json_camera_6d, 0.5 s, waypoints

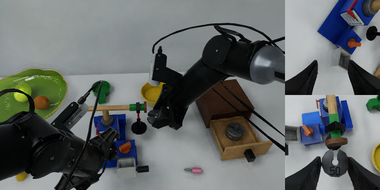R 36 48 572, -51 54 66, 11 -73 68, 44. L -82 143 488, 23 38 89, 66 -74 14, 49. Camera 540, -3 -69 -72
{"right": {"position": [0.036, 0.048, 0.572], "rotation": [-0.852, -0.421, -0.312, 0.110, -0.725, 0.680], "gripper": 0.044}, "left": {"position": [-0.082, 0.143, 0.488], "rotation": [-0.716, -0.556, 0.422, 0.658, -0.739, 0.143], "gripper": 0.049}}

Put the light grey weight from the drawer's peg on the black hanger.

{"right": {"position": [0.022, 0.046, 0.567], "rotation": [-0.850, -0.416, -0.324, 0.098, -0.729, 0.678], "gripper": 0.039}, "left": {"position": [-0.082, 0.143, 0.487], "rotation": [-0.717, -0.554, 0.423, 0.657, -0.740, 0.144], "gripper": 0.050}}
